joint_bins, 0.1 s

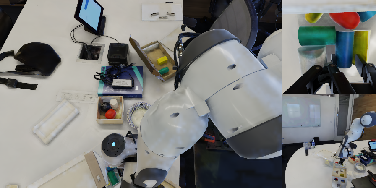R joints 30 54 -4 -115 31 174 144, 527 212 33, 10 6 -99, 54 -84 0, 36. Camera 407 298 914, 3 -45 -89, -100 -7 0

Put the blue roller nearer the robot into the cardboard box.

128 128 128 128 128 128 128 107
